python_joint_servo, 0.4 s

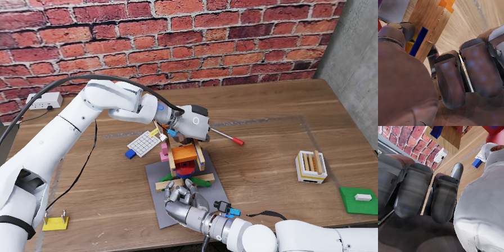R joints -31 -60 -74 -145 -148 18 25, 411 37 183, 100 0 -3, -1 -100 -6, 32, tips -59 -144 231, -55 -184 231, -26 -147 133, -5 -150 127, 11 -158 120. L joints -10 38 60 -86 67 -64 1, 532 -25 215, 50 -5 -86, 5 -99 9, 10, tips -67 159 213, -67 176 214, -34 149 119, -14 153 120, 4 157 115. Camera 41 66 873, 64 -10 -76, -15 -99 0
right.servo_j([-0.542, -1.039, -1.286, -2.531, -2.576, 0.322, 0.432])
right.gripper.move(0.032)
right.move_thumb(-0.059, -0.144, 0.231)
right.move_index(-0.055, -0.184, 0.231)
right.move_middle(-0.026, -0.147, 0.133)
right.move_ring(-0.005, -0.150, 0.127)
right.move_little(0.011, -0.158, 0.120)
left.servo_j([-0.166, 0.656, 1.044, -1.509, 1.174, -1.120, 0.017])
left.gripper.move(0.010)
left.move_thumb(-0.067, 0.159, 0.213)
left.move_index(-0.067, 0.176, 0.214)
left.move_middle(-0.034, 0.149, 0.119)
left.move_ring(-0.014, 0.153, 0.120)
left.move_little(0.004, 0.157, 0.115)

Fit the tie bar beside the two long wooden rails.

right.servo_j([-0.663, -1.180, -1.252, -2.608, -2.492, 0.062, 0.529])
right.gripper.move(0.035)
right.move_middle(-0.026, -0.147, 0.132)
left.gripper.move(0.000)
left.move_thumb(-0.067, 0.158, 0.213)
left.move_middle(-0.034, 0.149, 0.120)
